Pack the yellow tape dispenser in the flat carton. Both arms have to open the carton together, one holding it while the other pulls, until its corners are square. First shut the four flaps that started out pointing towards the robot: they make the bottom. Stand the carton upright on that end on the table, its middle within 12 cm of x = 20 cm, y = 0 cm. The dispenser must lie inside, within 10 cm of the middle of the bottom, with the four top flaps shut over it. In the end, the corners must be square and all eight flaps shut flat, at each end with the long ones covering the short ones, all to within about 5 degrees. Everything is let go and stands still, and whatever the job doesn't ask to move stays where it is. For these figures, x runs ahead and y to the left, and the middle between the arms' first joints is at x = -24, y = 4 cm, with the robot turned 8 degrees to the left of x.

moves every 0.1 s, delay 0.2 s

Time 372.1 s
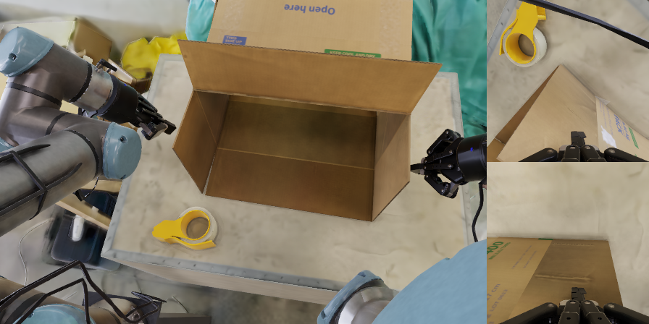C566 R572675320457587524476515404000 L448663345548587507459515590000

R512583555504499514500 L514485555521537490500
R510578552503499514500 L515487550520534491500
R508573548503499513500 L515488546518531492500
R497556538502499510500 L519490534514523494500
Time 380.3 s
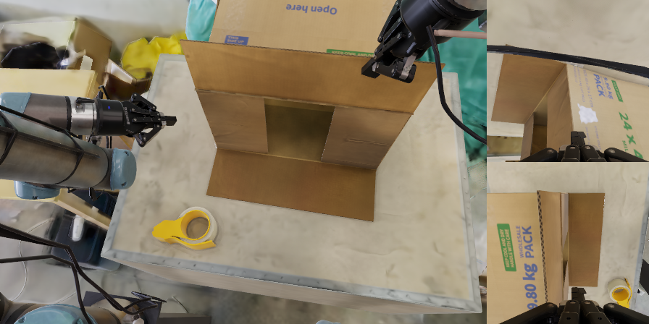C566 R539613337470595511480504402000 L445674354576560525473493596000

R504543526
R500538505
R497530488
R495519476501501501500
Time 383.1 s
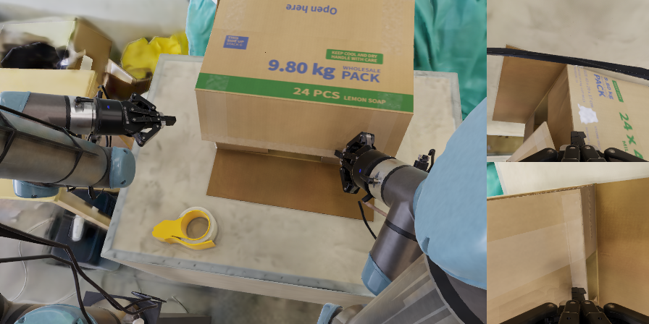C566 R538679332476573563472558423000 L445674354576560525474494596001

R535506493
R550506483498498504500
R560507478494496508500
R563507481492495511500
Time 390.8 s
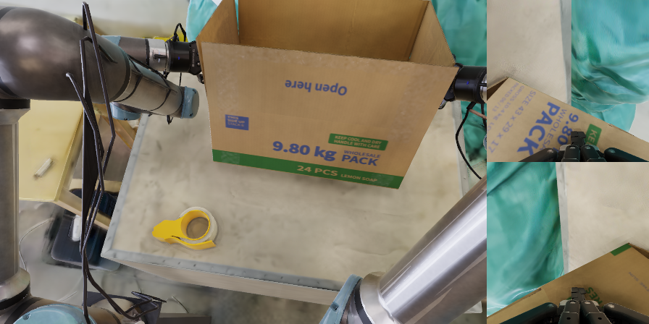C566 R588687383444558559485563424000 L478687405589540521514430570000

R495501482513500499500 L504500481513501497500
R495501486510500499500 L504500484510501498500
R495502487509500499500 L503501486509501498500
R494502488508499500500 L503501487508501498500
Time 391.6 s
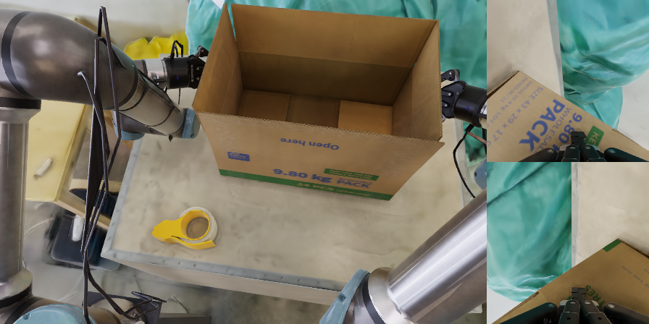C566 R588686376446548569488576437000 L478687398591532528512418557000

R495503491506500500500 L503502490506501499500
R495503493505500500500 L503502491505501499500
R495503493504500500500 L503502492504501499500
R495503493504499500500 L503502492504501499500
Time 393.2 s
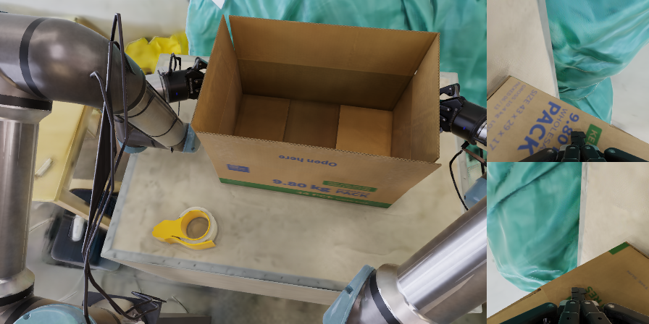C566 R587687371447539576490586449000 L477687393592525532509410543000

R496503496 L503502495
R496502497 L503501496
R496502498 L503501497
R496502498 L503501497
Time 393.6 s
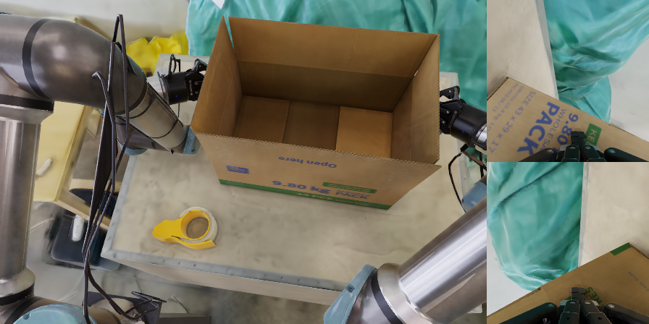C566 R587687370448538576490586451000 L477688392592523532508409542000

R496502498 L503501497
R496502498 L503501497
R496502499 L503501497
R496502499 L503501497
R496502499 L503501498
R496502499 L503501498
R496502499 L503501498
R496502499 L503501498
R511494494498500500500 L485497500
R527487490496500500500 L468492503499501501500
R528467477484503498500 L446480497492497507500
R525449467473505495500 L429469491485494513500
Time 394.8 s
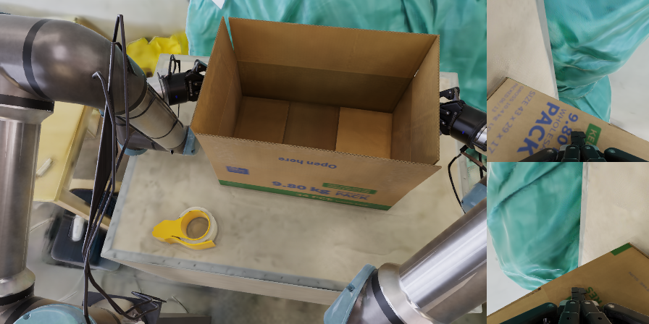C566 R587687370447538576490586451000 L476688392592523532508409542000

R514433456461508493500 L424461481477491519500
R504422447452509492500 L423457473472489524500
R498415441446511491500 L424457467469488526500
R494410438442511490500 L426457462467487528500
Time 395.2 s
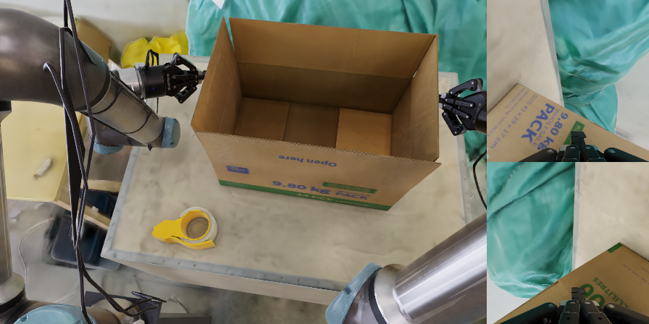C566 R594675362452557567490573432000 L459680391586538533516417554000

R490407434442513489500 L426457459466487528500
R486406432442514488500 L426456458465486529500
R471415428448520488500 L425454457464486530500
R458426426455525486500 L424452457464486530500
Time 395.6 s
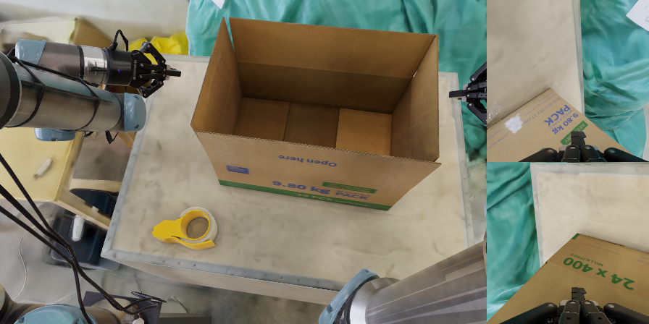C566 R593654349463585536486534407000 L442669384571565528525440576000

R441445426466530485500 L422448457464486531500
R430461428475534483500 L421446457463486531500
R420476431482536483500 L429451461468487527500
R414487433487537483500 L439456467473489523500
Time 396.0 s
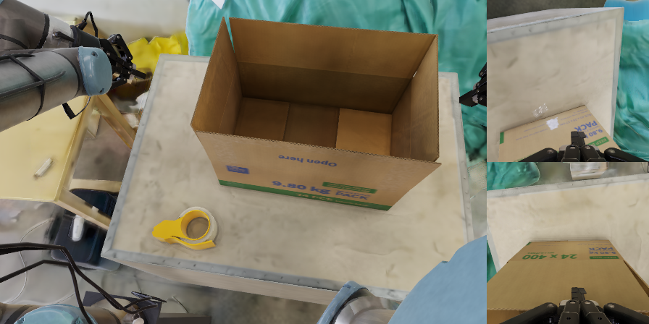C566 R584638334475596511471504404000 L426660376552584514527468591001

R408494439490537485514 L457468476481493516500
R404499443492536486505 L473479485488495510500
R401505451494535490514 L485488492494498506500
R398509457496533493514 L493493497497499503500
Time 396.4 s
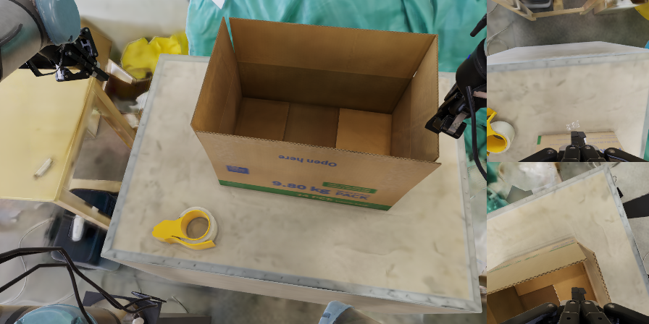C566 R563634318491600503444498417000 L411650368533594497522495597001

R396512463497532495513 L497496499
R394515467498531497514 L499498500
R393516469499530499520
R392517471499530499517
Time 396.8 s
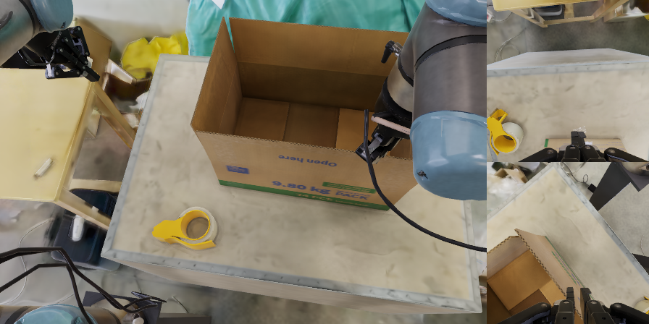C566 R536635308499600500421499439014 L408648366529595494521500598000

R392521472499529500521
R392524473499528500518
R395533477500526500520
R398542481500524500517
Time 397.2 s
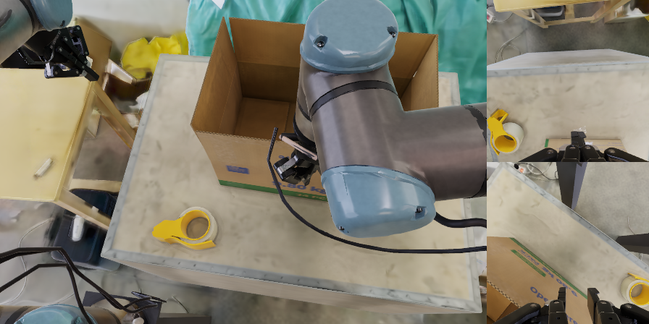C566 R513639302499600500409499458030 L408648366529595493520501598001

R406556486500520500511
R414568491500516500508
R425581497500511500500
R435591502500507500500
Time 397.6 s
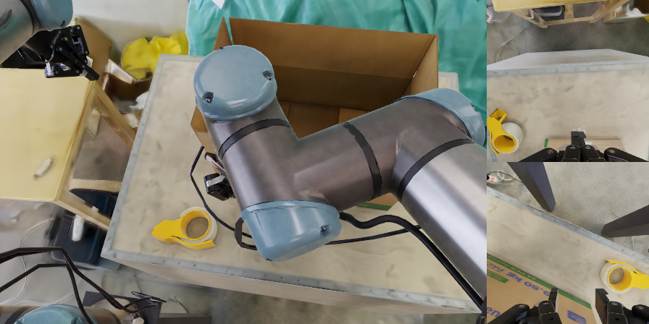C566 R486650298499600500402499478048 L408647367529595494521500598001

R443598505499504500500
R449602507
R457597507
R464592505
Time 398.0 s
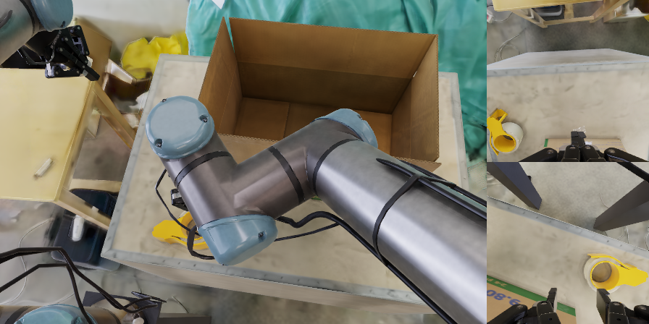C566 R471671300499600501401499484048 L408648367529595494521500598001

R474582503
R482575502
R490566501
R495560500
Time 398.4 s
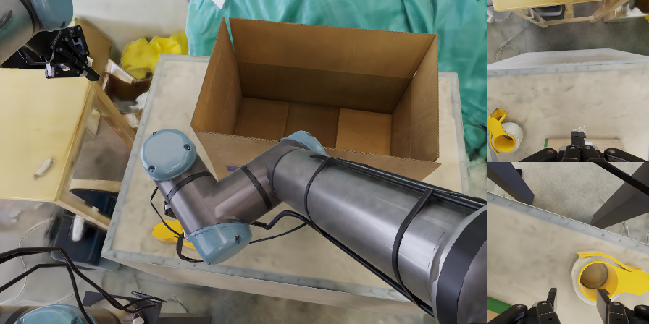C566 R462692301499600500401499484048 L408648367529595494521500598001

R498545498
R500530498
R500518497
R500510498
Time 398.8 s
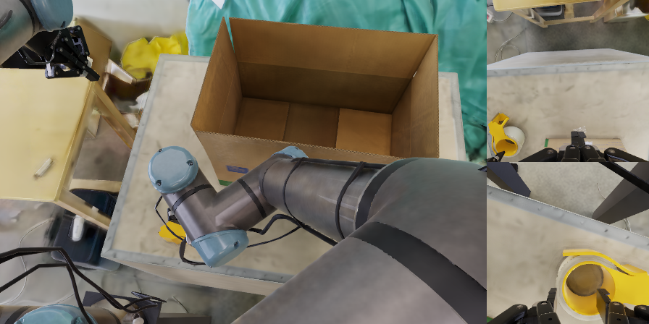C566 R461704302499600500401499484048 L408648366529595494521500598000

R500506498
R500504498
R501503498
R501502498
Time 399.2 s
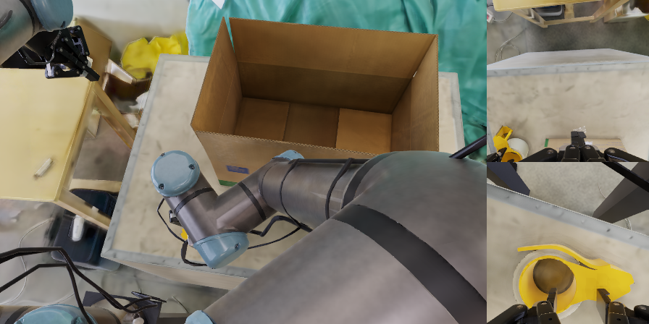C566 R461706302499600500401499484048 L408648366529595494521500598000

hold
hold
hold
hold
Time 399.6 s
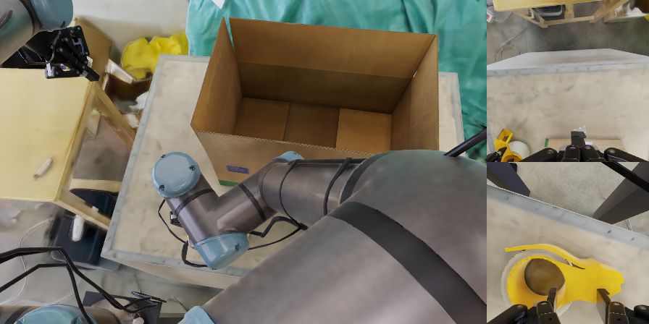C566 R461707301499600499401499484048 L408648366529595494521500598001

hold
R514496502501499500500
R529493503501498499500
R545493504501497499500
R557495505501496499500
R558499505501496499500
R556502504500496500500
R541502503
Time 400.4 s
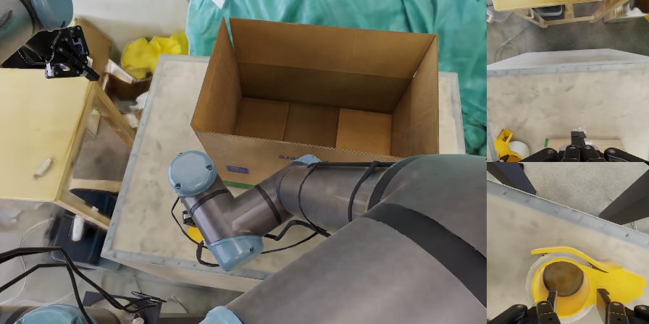C566 R470706301500600500402500482048 L408648367529595494521500598001

R527502502
R515501502
R507500501
R503499501
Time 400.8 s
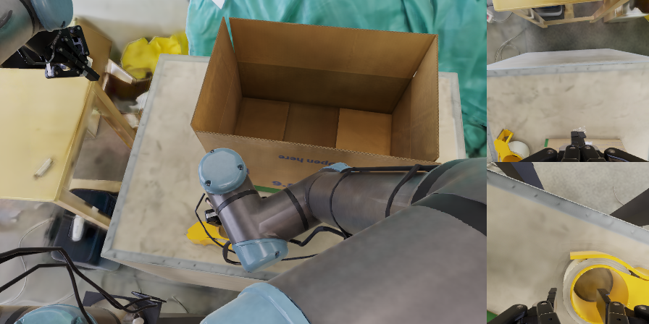C566 R482707302500600500402500479048 L408648367529595494521500598001

R502499501
hold
hold
hold
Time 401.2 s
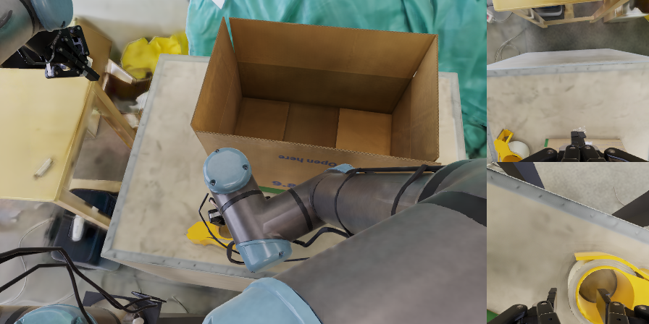C566 R483707302500600500402500479048 L408648367529595494521500598001

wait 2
R499503500
R500507500
R500508500
R501510500
R501509499
R501509499
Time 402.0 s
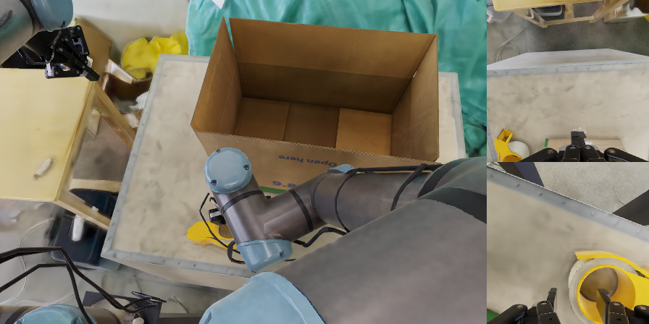C566 R483707302500600500402500479048 L408648367529595494521500598001

R501508499
R501508499
R500508499
R500508499
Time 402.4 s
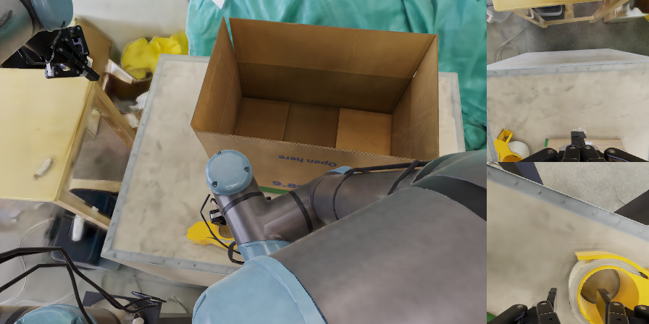C566 R483709302500600500402500479048 L408648367529595494521500598001

R500511499
R500513499
R500515499
R501516499
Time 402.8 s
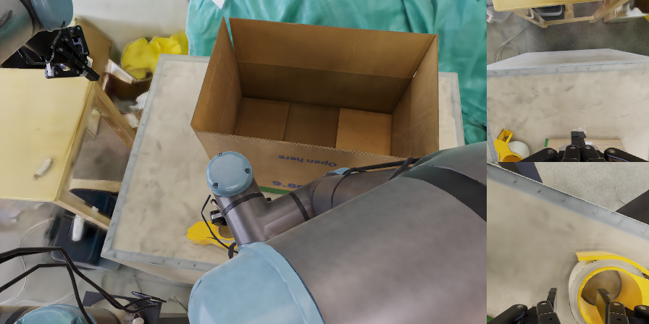C566 R483711302500600500402500479048 L408648367529595494521500598001

R501513499500500499460
R501509499500500499460
R500506499500500499460
R500503499
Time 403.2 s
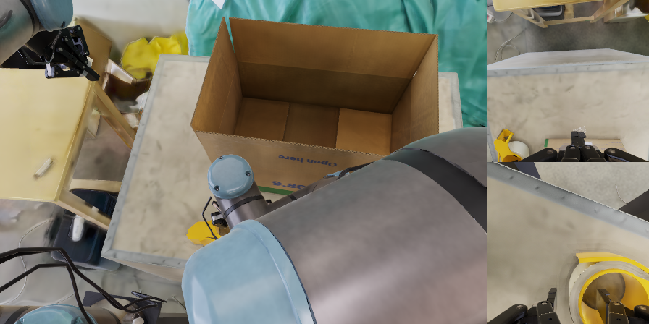C566 R483714303500600500402500479048 L408648367529595494521500598001

R500502499500500500463
R500502500500500500478
R500502499500500500484
R500502499500500500484
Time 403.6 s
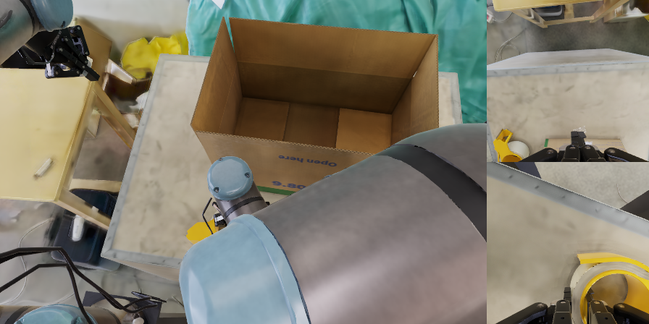C566 R483715302500600501402500479017 L408648367529595494521500598001

R500501499500500500484
hold
hold
hold
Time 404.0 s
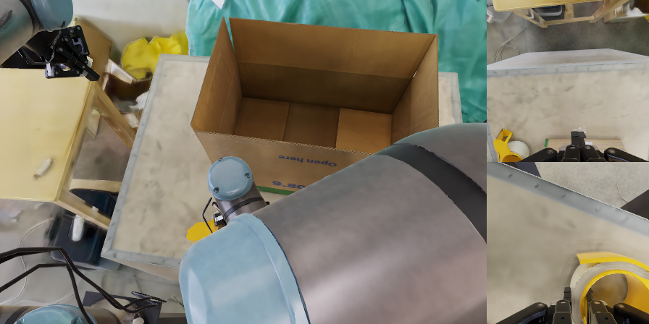C566 R483715303500600501402500479017 L408648367529595494521500598001

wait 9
R500487498
R500473498
R500451498
R500432499
R500415500
R500402500
R500393499
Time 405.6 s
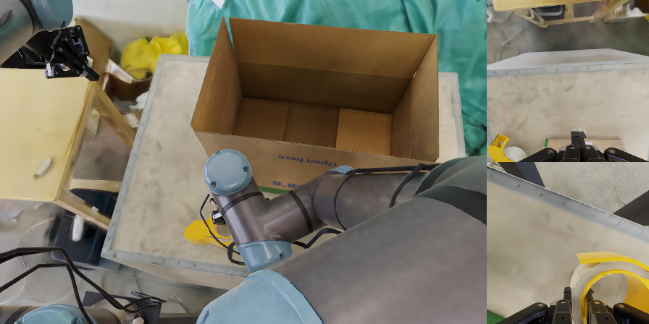C566 R483705302500600500402500479017 L408648367529595494521500598001

R500388499
R500386498
R500385498
R500384498
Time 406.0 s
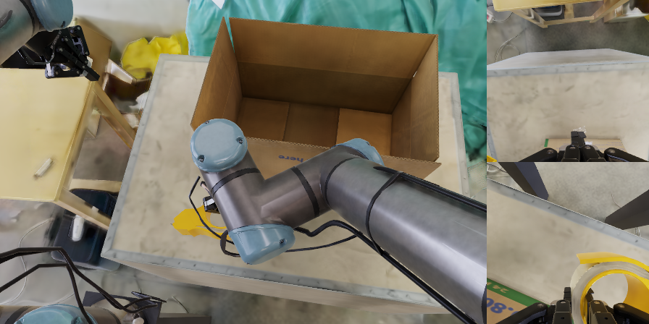C566 R483678302500600500402500479017 L408648367529595494521500598001

R500383498
R504385504500497500490
R509388511500493500490
R523411533500482500490
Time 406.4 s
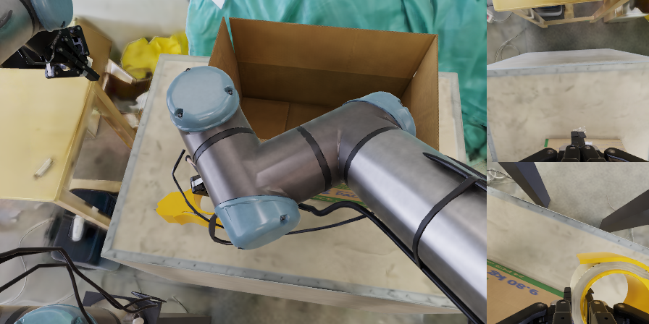C566 R482650303500600500402500479017 L408648367529595494521500598001

R537433553500472500490
R548458571500464500490
R556475584500458500490
R560488590500456500490
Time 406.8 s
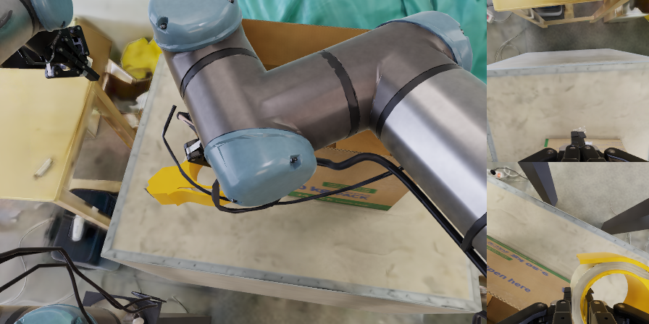C566 R488630311500600501407500464017 L408648367529595494521500598001

R562495593500455500490
R563500595500456500490
R563503595500457500490
R563505595500459499490
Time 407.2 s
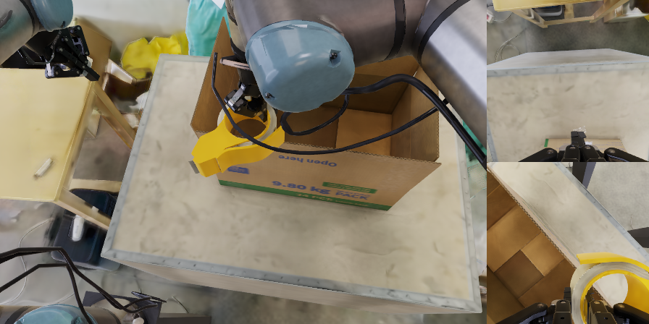C566 R501627330500600501423500436017 L408648367529595494521500598001

R562506594500460499490
R554506582500466499490
R547505570500471500490
R533504548499480500490
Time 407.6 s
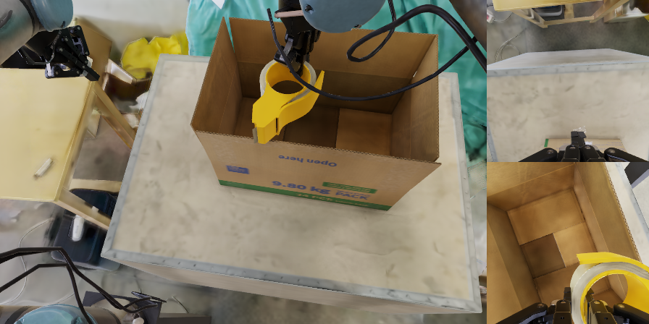C566 R516628352500600501449501414017 L408648367529595494521500598001

R521502530499488500490
R511501516499493500490
R506501508500497500490
R503500504
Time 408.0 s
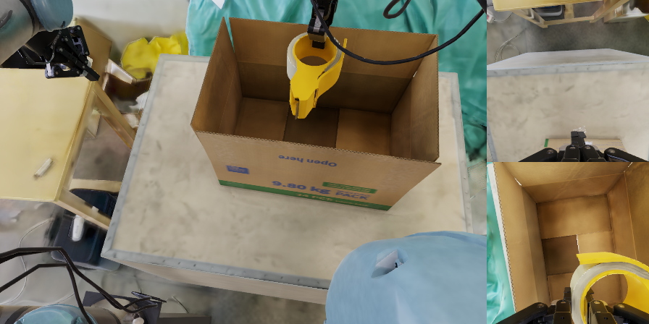C566 R525629365500600500467501406017 L408648367529595494521500598001

R502500502
hold
hold
hold
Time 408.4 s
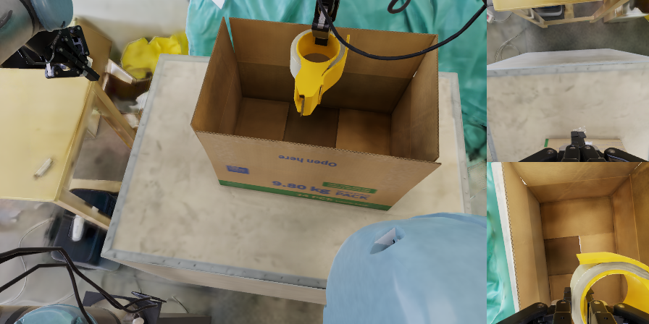C566 R526629367500600500469500405017 L408648367529595494521500598001

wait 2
R499521500
R499541500
R499569500
R499590500
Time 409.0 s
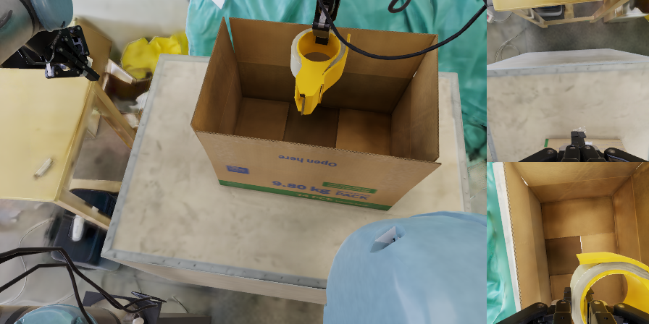C566 R526630367500600501469501405017 L408648367529595494521500598001

R499604499
R499613499
R499617498
R499618497
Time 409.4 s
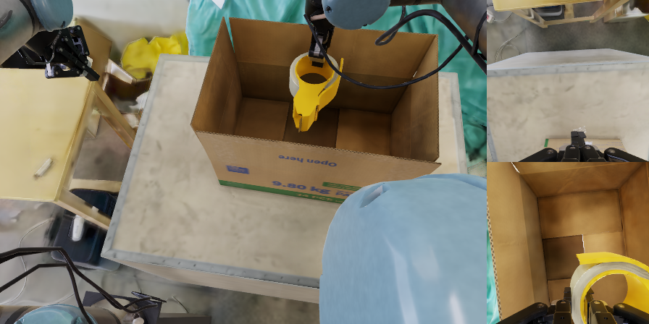C566 R526649368500600501468501405017 L408648367529595494521500598001

R499619497
R499619497
R500610497
R500602497
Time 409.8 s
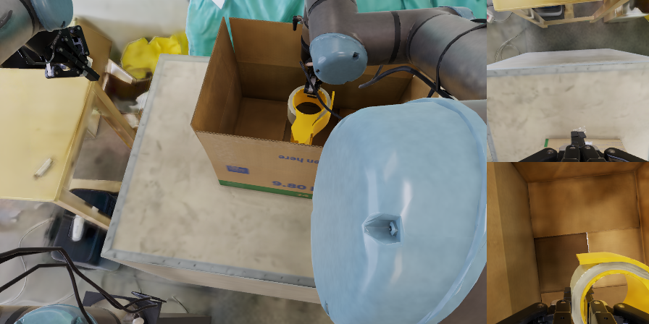C566 R526680368500600501468501405017 L408648367529595494521500598001

R500582497
R500564497
R500549497
R500540498
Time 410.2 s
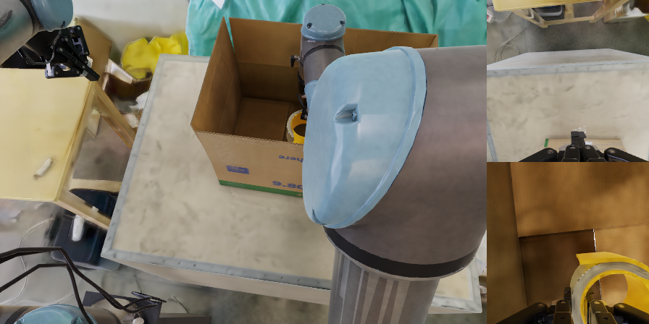C566 R526701368500600501468501405017 L408648367529595494521500598001

R500528498499500500520
R500519498499500500520
R500511498499500500520
R500506499500500500520
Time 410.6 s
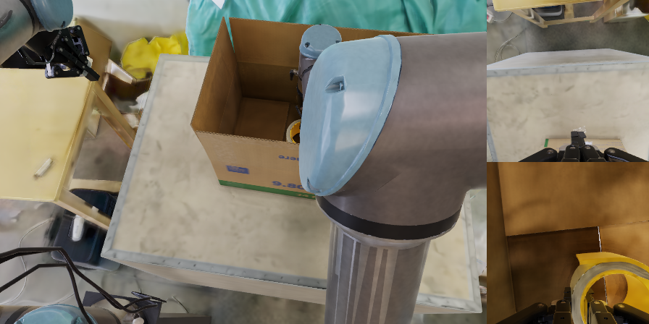C566 R526712367500600501468501405017 L408648367529595494521500598001

R500503499500500500516
hold
hold
hold
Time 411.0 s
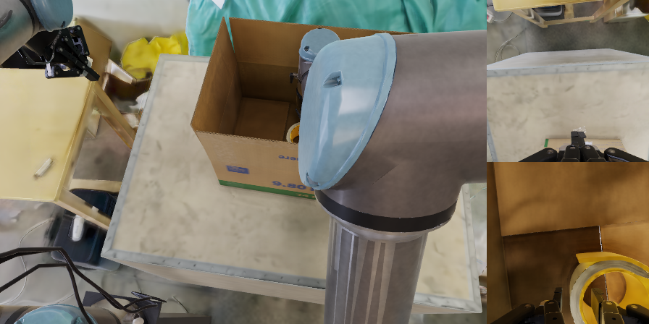C566 R526713367500600501468501405037 L408648367529595494521500598001

hold
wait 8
R500480501 L518501501
R500460501 L537502502
R500434501 L563504503
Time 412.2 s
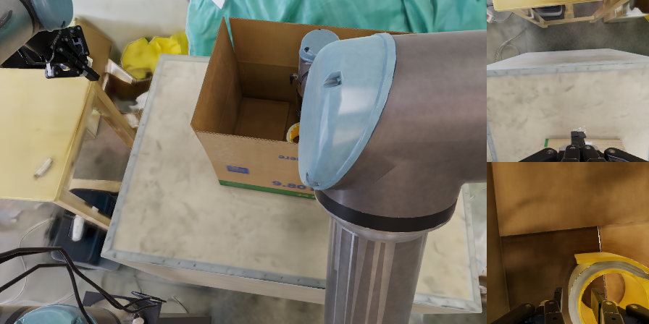C566 R526713367500600500468500405036 L408648367529595494521500598001

R500414501 L583505504
R502400503501499500500 L597506505500499499500
R503392504502498500500 L605507505
R507390515506495499483 L607507505
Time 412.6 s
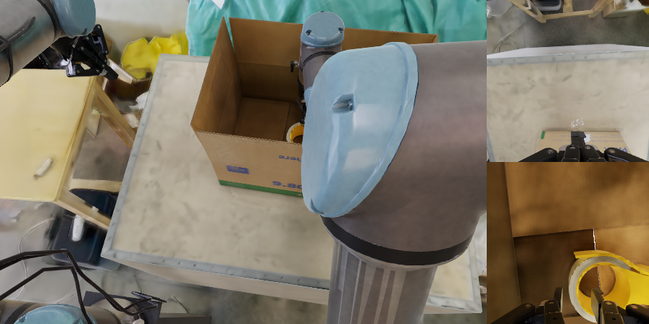C566 R526700367500600500468500405036 L421649367529595494521500598001

R510390524510493498483 L608508504
R513396534514491496468 L594508503
R516401540517490496468 L580507502
R515420541515491496475 L555505501
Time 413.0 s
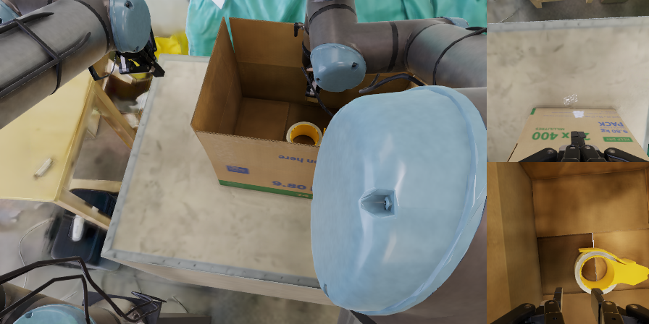C566 R527674370501600504471504404031 L446650369530595494520500598001

R514438541512493497481 L535502501
R512459540508495498491 L519501501
R510475540505497498500 L509500501
R507486533502498499500 L504500501
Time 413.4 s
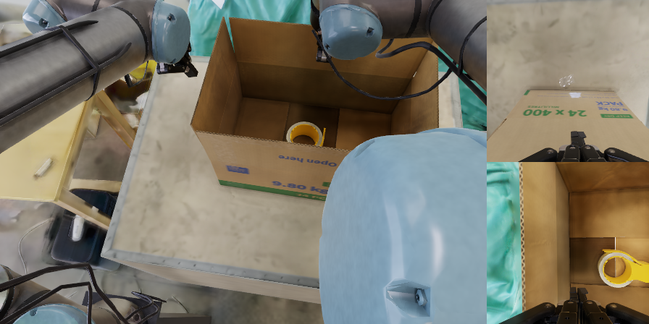C566 R531654380503599517479517404003 L461652368530595494520500598001

R506495526 L502500501
R503496515
R502495507
R499478495
